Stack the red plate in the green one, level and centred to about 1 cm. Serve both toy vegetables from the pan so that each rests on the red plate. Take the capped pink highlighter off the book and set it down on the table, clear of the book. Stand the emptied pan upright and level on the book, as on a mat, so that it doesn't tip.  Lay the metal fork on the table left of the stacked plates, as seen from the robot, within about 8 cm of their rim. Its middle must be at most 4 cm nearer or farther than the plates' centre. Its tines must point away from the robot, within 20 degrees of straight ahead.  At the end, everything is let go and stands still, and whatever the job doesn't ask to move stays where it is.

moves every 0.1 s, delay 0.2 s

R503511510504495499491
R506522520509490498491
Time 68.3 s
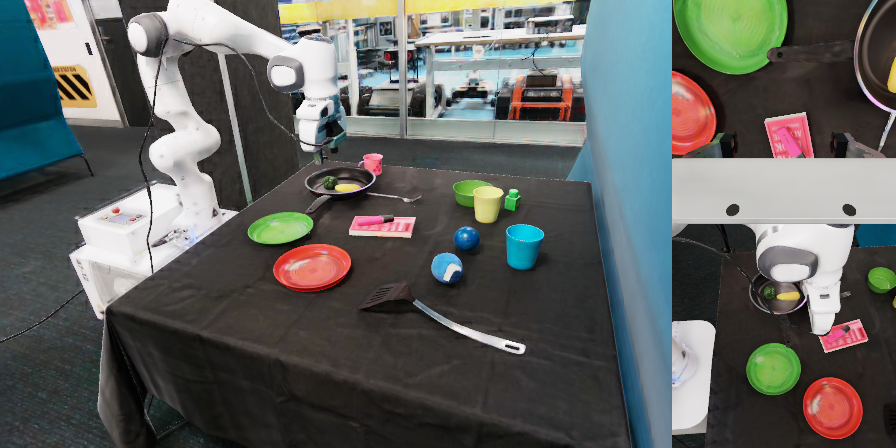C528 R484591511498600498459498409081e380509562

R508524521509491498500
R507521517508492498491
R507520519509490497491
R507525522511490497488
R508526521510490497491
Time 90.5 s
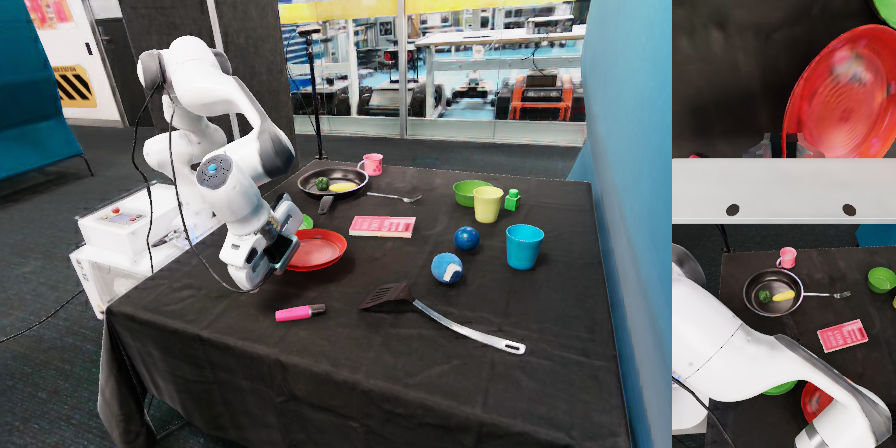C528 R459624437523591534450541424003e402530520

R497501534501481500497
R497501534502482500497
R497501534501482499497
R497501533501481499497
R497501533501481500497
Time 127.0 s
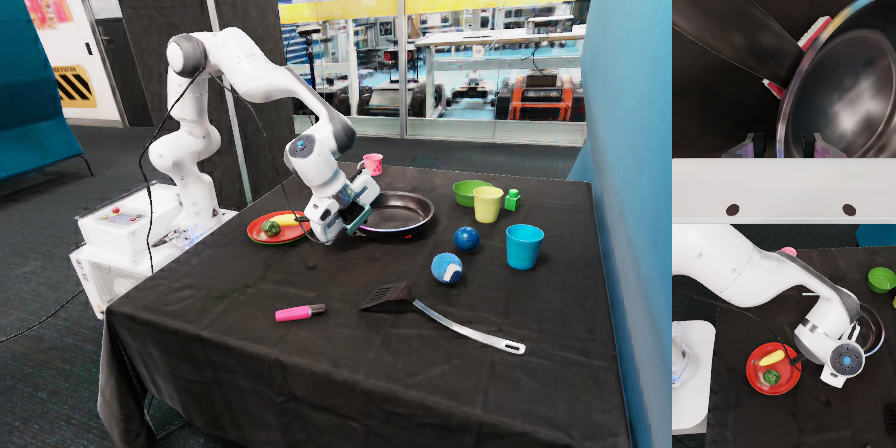C528 R501631486538589526427546450033e411523542

hold
hold
R494487496
R489473492
R486460502498497502500
R488460515496494505500
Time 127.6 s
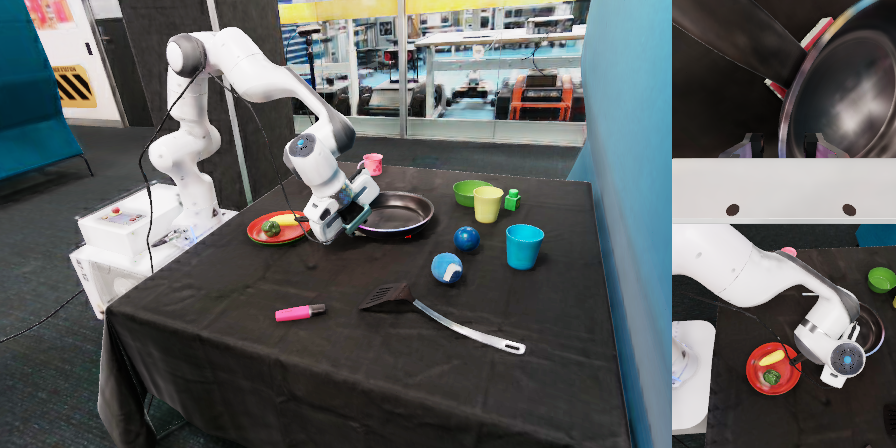C528 R500629485538589525427545449034e410522543

R498475529495494506500
R504488533495495504500
R507499533496496504500
R508500534496496504500
R509499534496496504500
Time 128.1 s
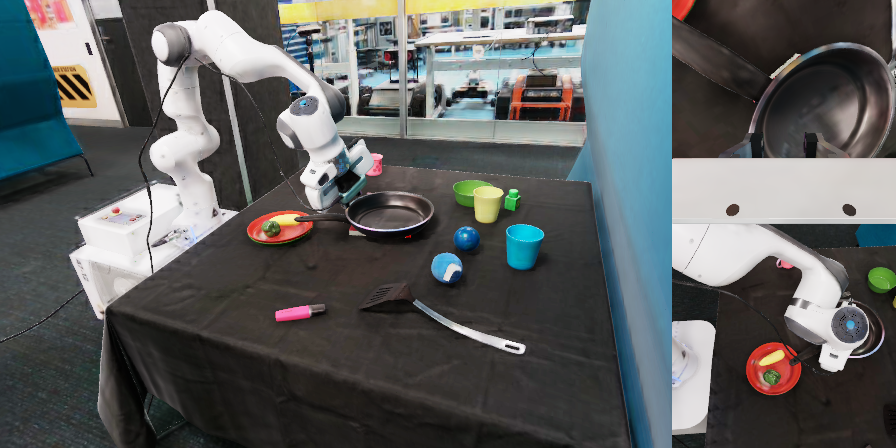C528 R499615495529593522429537440034e400516549

R508500532496496503500
R508503533495496503500
R510503533496496504500
R510503533496495504500
R510502532496495504500
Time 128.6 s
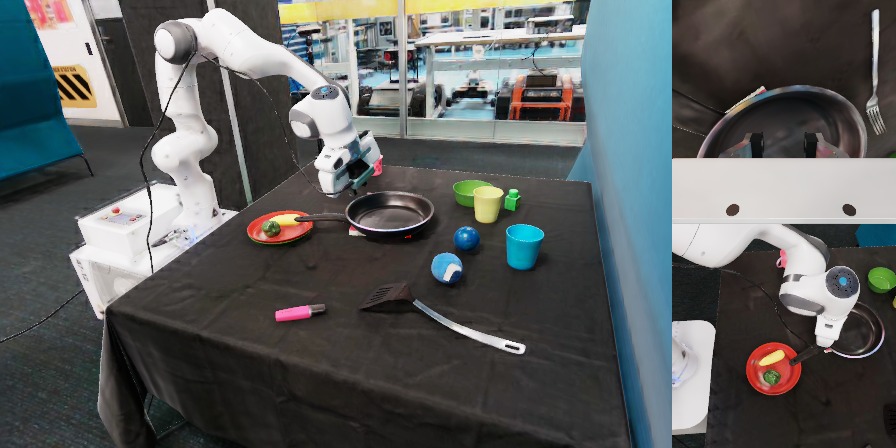C528 R504616513521596518432528432034e400515554

R510503532496496504500
R511503532496496504500
R511503532496496504500
R510503531496496504500
R510504532496495504500
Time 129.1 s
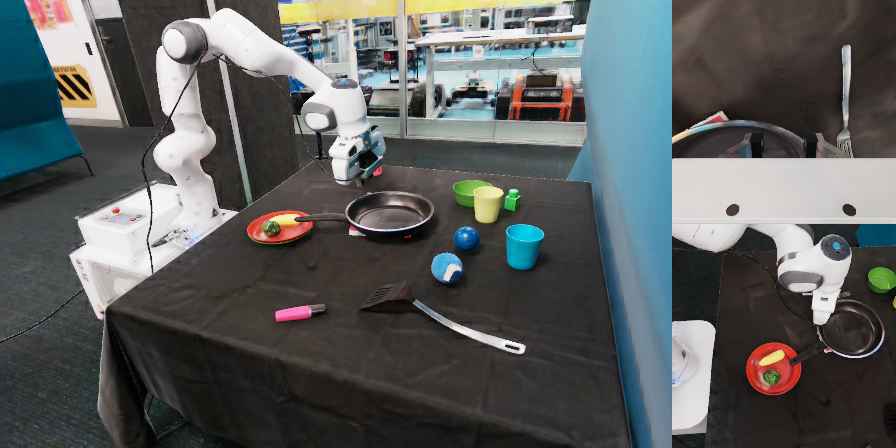C528 R509617530513598512437518424034e402515558

R511505533496495504500
R511506532496496504500
R507503518497498502500
R505506513498498502500
R504509512498497502500
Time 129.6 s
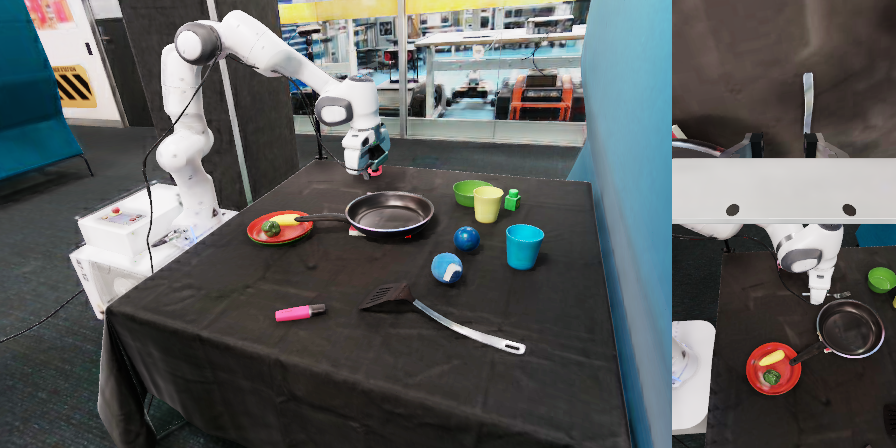C528 R515619547506600506443509418034e406517561

R506512518498497502500
R505506512
R502505504498499501500
R501507503
R501510506499498502500
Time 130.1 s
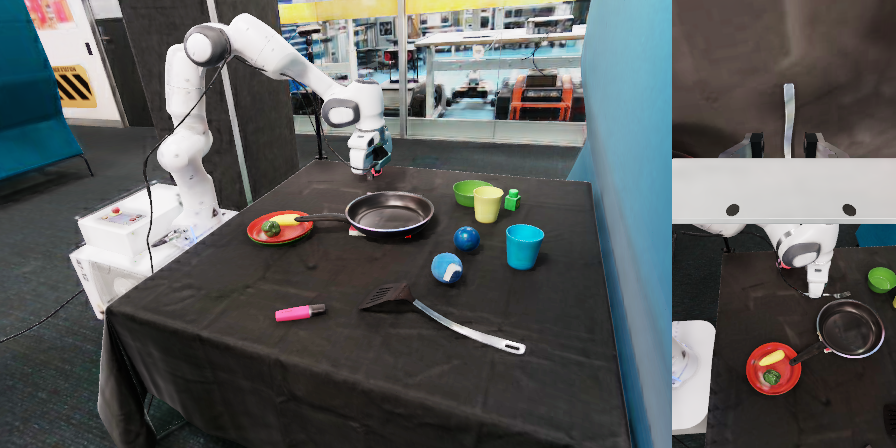C528 R517623553503600503446505416034e410519562

R502508505
R502504502
R501505501499499501500
R500507502
R500508502499499501500
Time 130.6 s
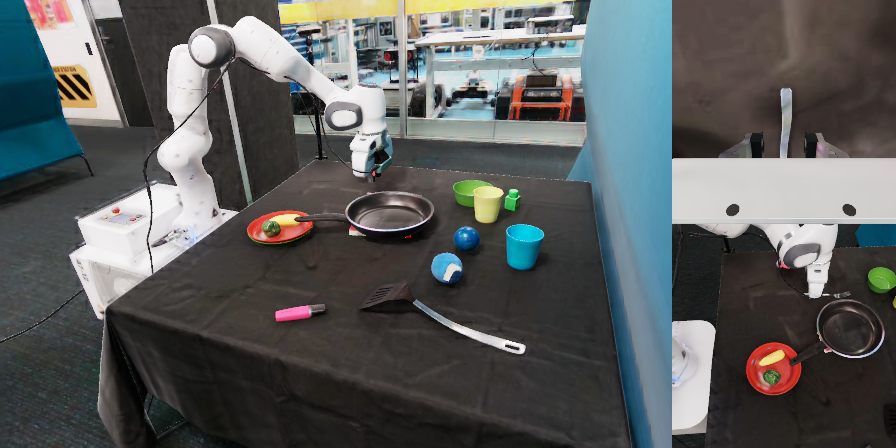C528 R517627555501600502447502415034e412520562

R501505501
hold
hold
hold
hold
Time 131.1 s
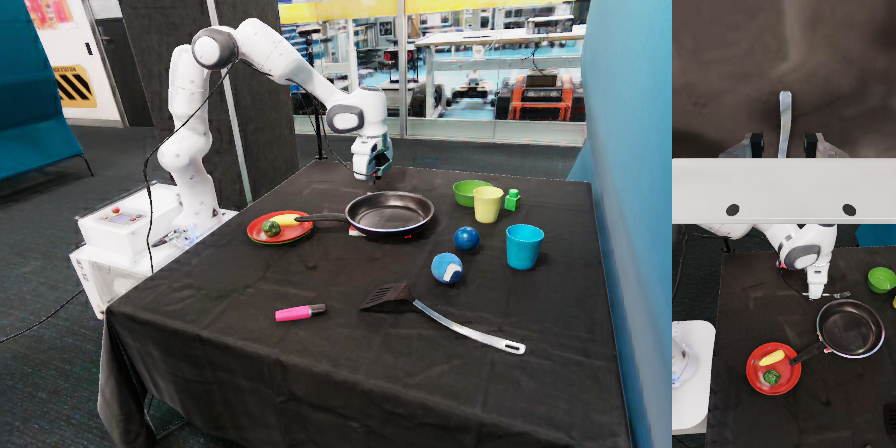C528 R518629556500600501448501414034e414521563

R500511500
R500523500499500500500
R500527500
R500520500
R500509500
R499507499
R500506499
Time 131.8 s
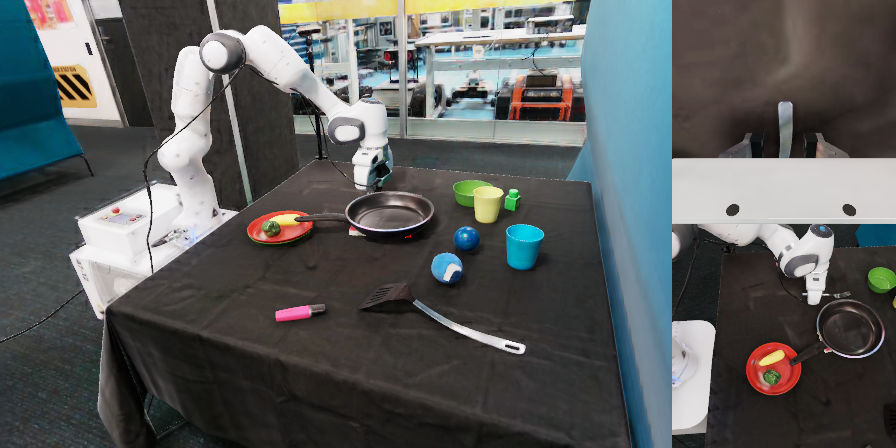C528 R518638556500600500448500414034e418524563

R500504500
R500501500500500500465
R500500500500500500465
R500500500500500500480
R500500500500500500488
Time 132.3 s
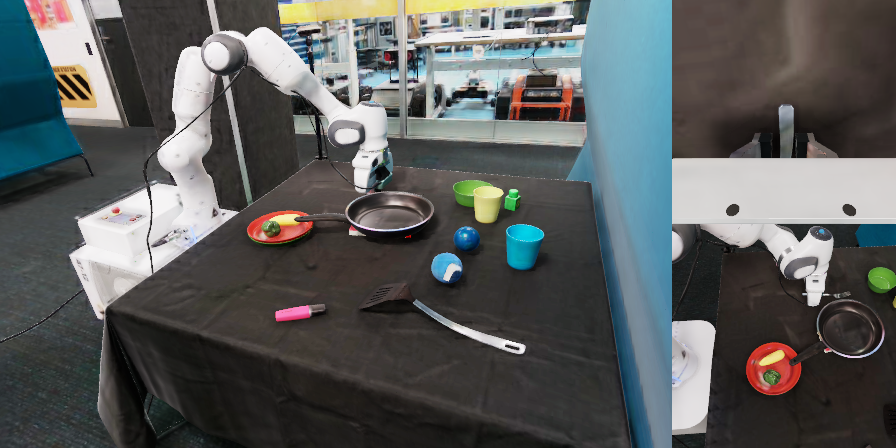C528 R518640556500600500448500414016e419524562

R500500500500500500488
R500500500500500500488
R500492500
R500484500
R499474500
R498470500
R499483500
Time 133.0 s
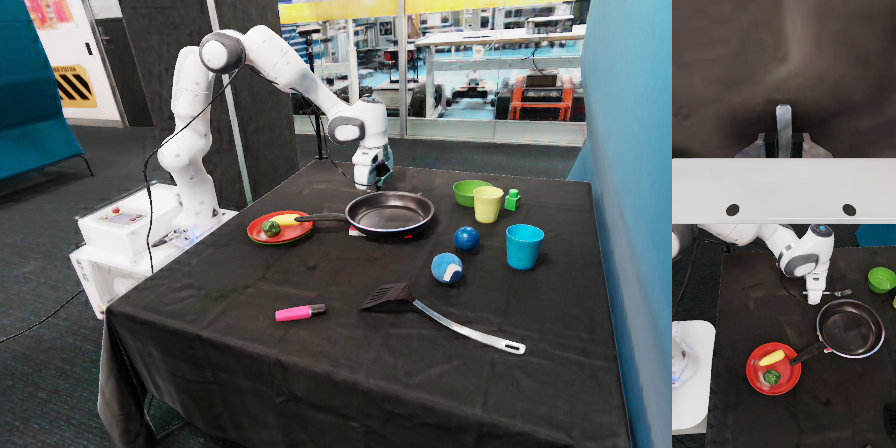C528 R518636556501600500448500414013e418523563

R499495499
R500504499
hold
hold
hold
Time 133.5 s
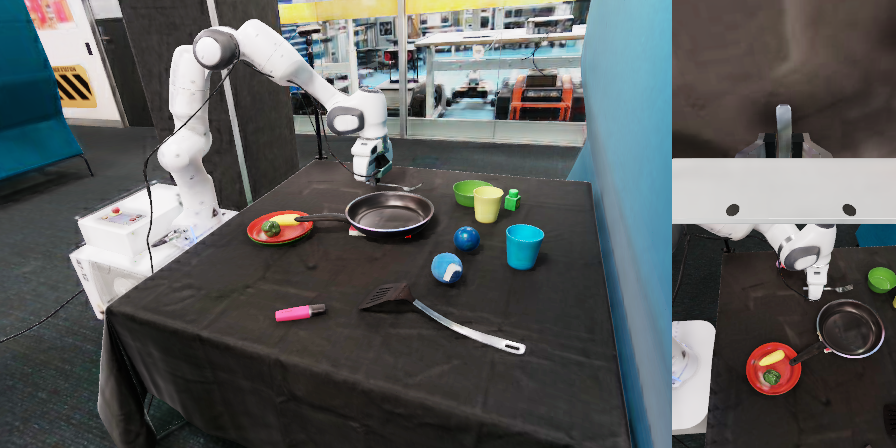C528 R518631556500600500448500414013e414521563

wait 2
R495486499
R491473499500499500490
R479469496
R470476494500498500490
R464490492
R465494494
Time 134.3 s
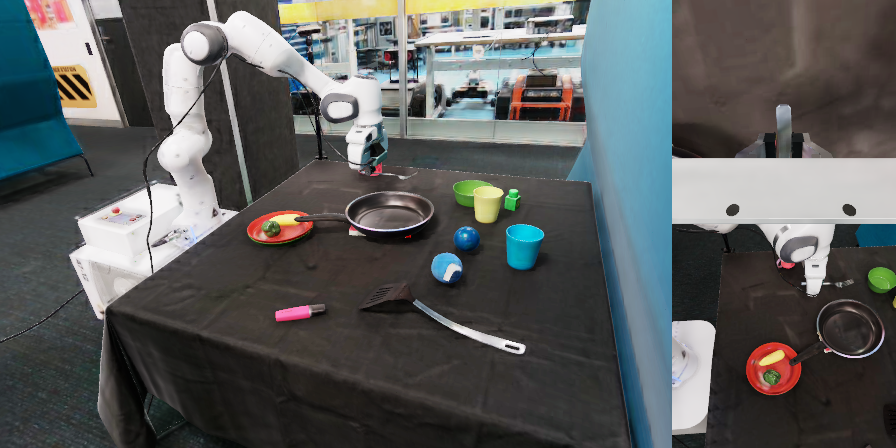C528 R512620555500600500449500414012e406517563

R466497495500498499490
R467499494
R465501492
R466502493500499500490
R466503493500498499490
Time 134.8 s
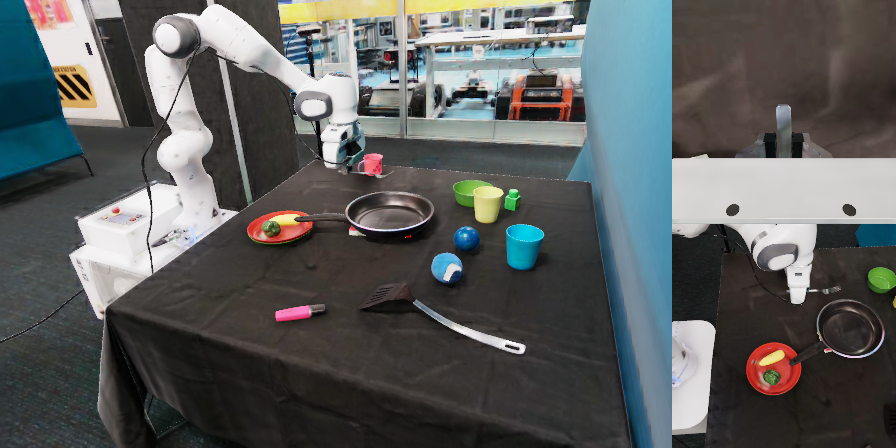C528 R494617551500600500451500413012e390511563

R466503494
R466504493500499499490
R466505493
R467505493500498500490
R467506493
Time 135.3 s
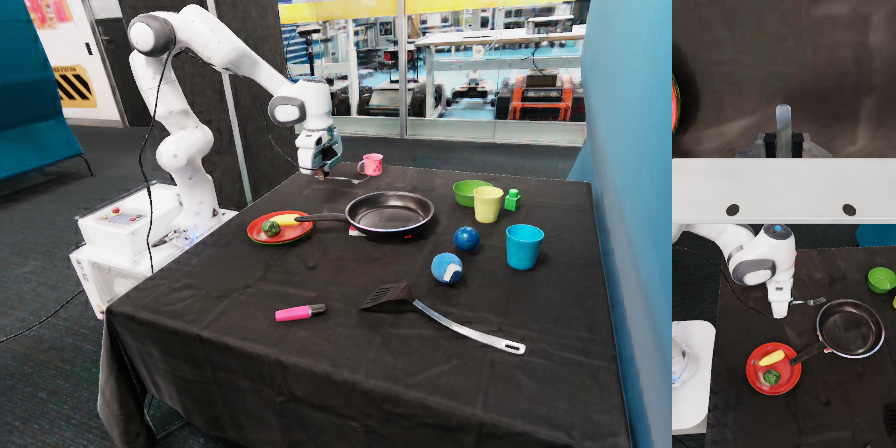C528 R476619548500600500453500412012e375509564

R468508493
R468511493500498499490
R469516494
R472518494
R485512496
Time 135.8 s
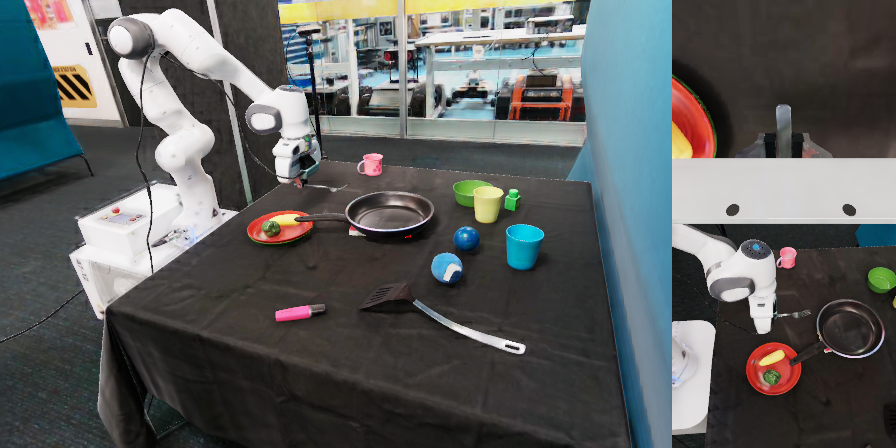C528 R461623545500600500455500411012e363509565

R491514497
R493515498500499500490
R491520497
R496512497
R499508498
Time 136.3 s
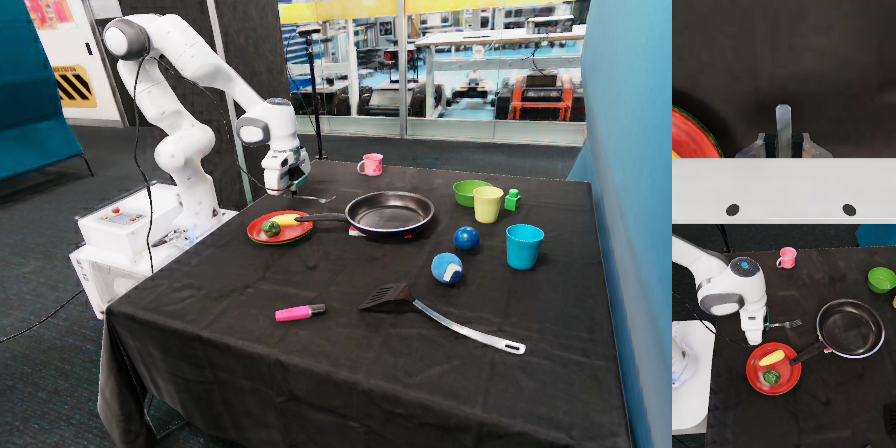C528 R451632543500600500456500410012e361509565

R500509499500499499490
R500511499
R500510499
R501506500
R501506500
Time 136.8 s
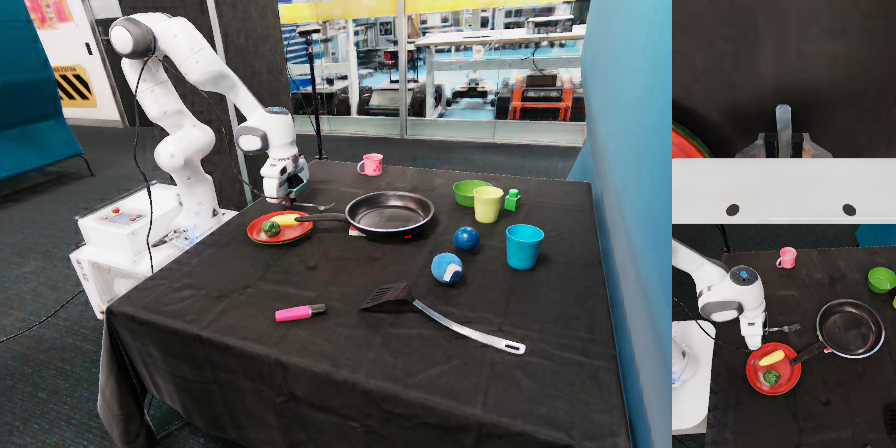C528 R450637543501600500457500410012e366509564

R500507500
R500508500
R501506500
R501503500
hold
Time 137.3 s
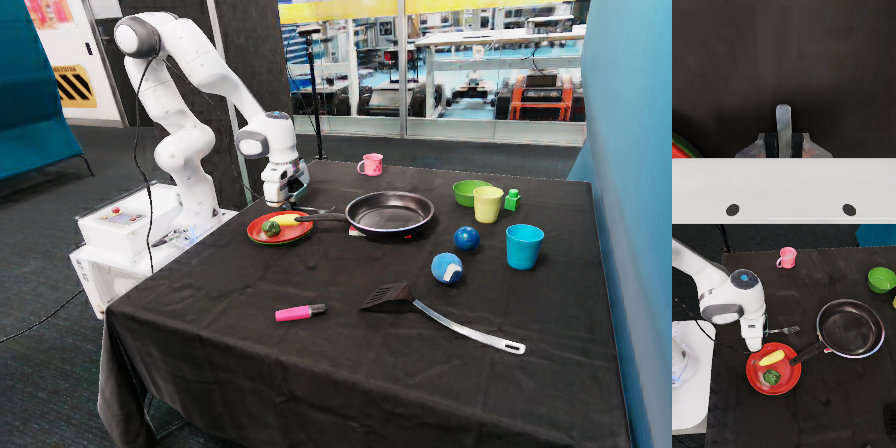C528 R450640543501600500457500410012e369509563

hold
hold
R501500500500500500514
R501500500500500500512
R501500500500500500508
hold
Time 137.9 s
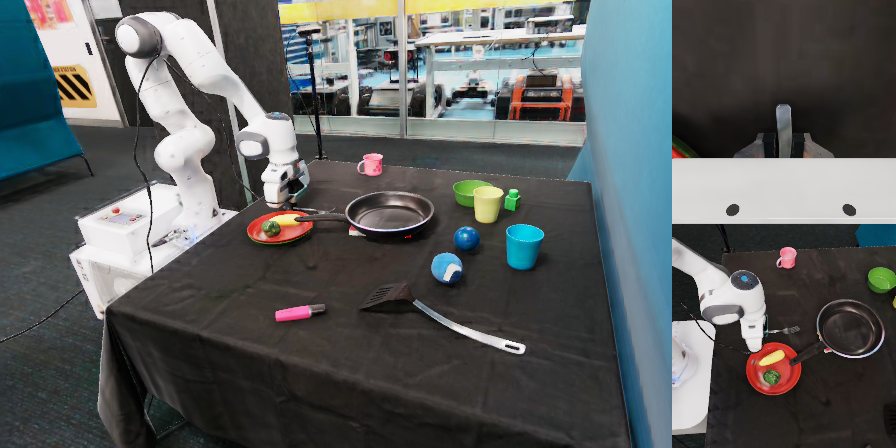C528 R450640543501600500457500410019e369509563

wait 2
R500485500
R499471500
R498455500500500500519
R497452500500500501519
R498460499499500501526
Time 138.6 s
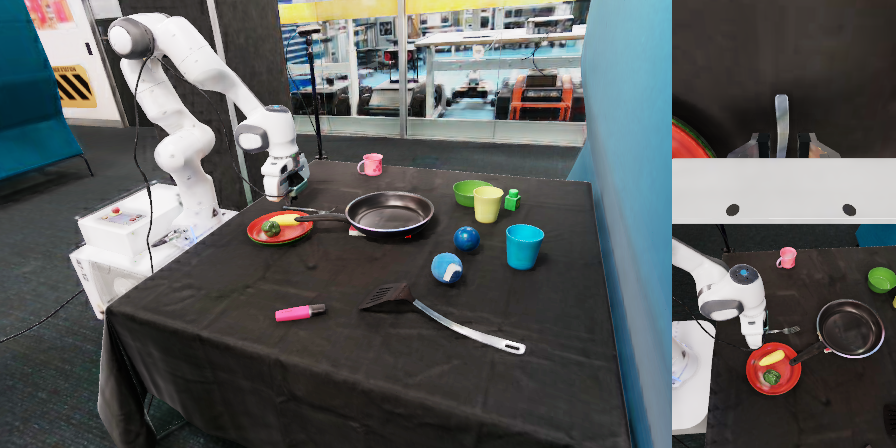C528 R451632543501600501457501410028e363509564

R498468499499500501517
R498479499499500501516
R498483499500501501510
R499489499500501500508
R498493499
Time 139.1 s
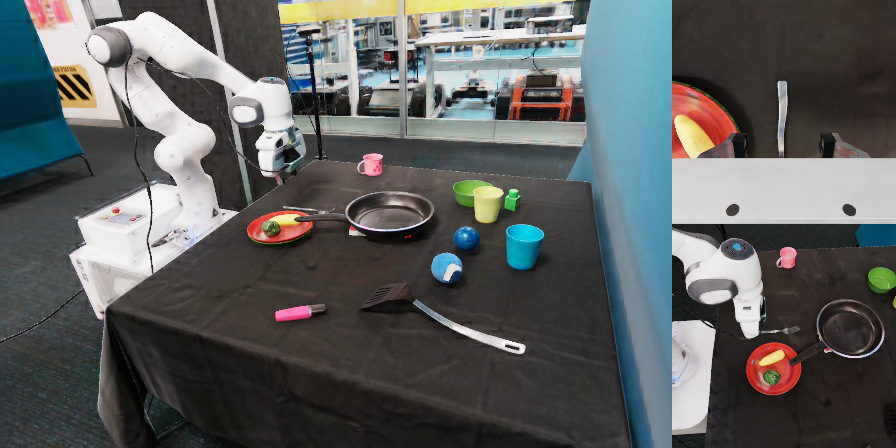C528 R451615543501600501457501410064e346513568

R498498500
R498499499
hold
hold
hold
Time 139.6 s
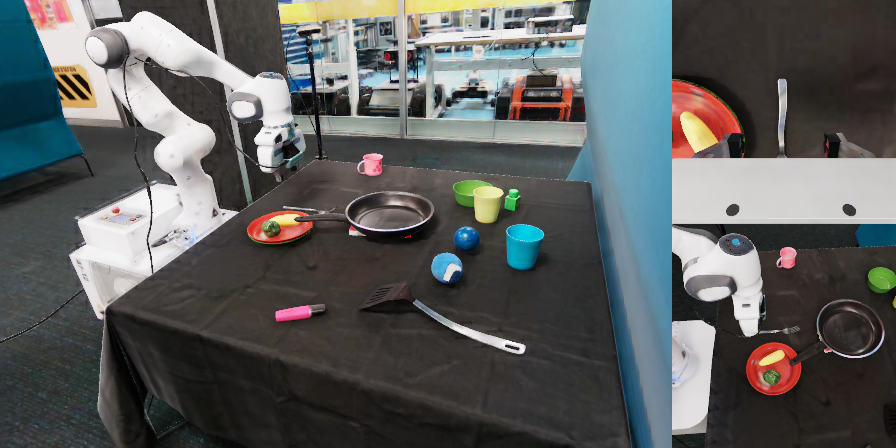C528 R451613543501600501457501410069e344513568

hold
hold
hold
hold
hold
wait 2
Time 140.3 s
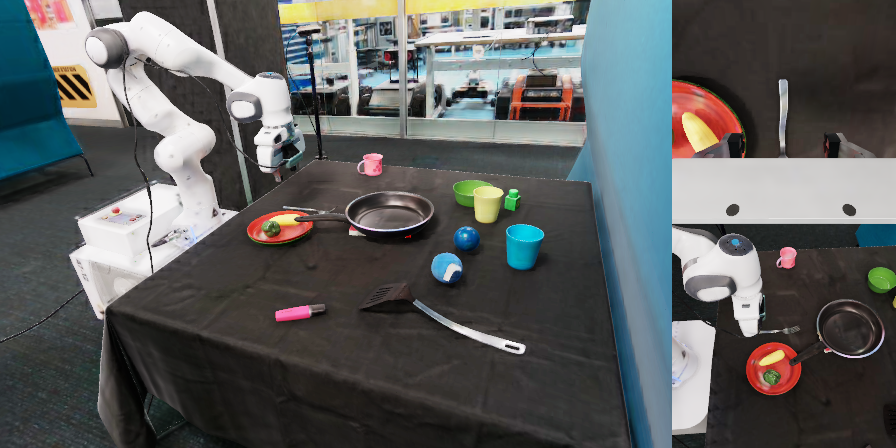C528 R450613543501600501456501410069e344513569

hold
hold
hold
hold
hold
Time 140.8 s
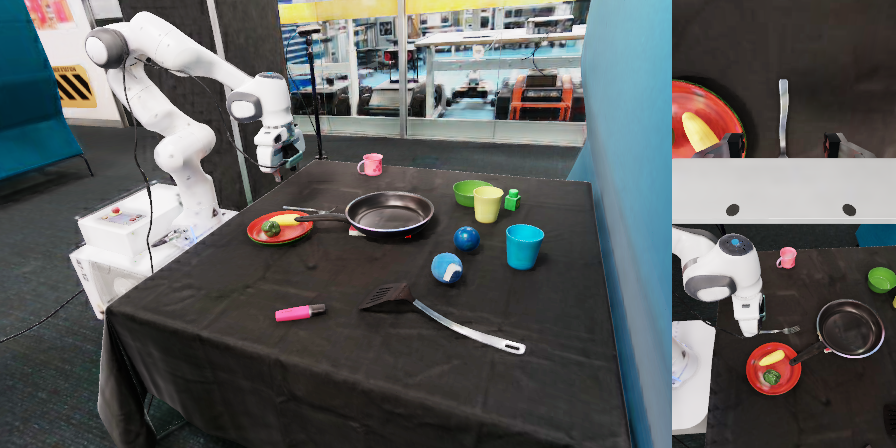C528 R450613543501600501456501410069e344513569

done
